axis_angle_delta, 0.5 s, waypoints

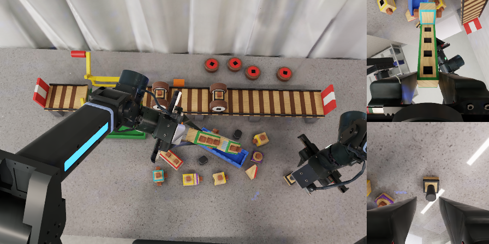R 270 -334 78, -10 21 -97, -86 -51 -2, 32. L 330 -21 230, -21 -90 -38, 87 -35 35, 31. Camera 150 3 845, 33 1 -94, -1 -100 -1

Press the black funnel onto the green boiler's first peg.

right position: -0.7 0.6 -0.6; rotation: 0.27 0.95 -0.19 1.7; gripper: 3.1
left position: -0.6 0.1 0.0; rotation: -0.24 0.95 -0.20 2.6; gripper: 0.0
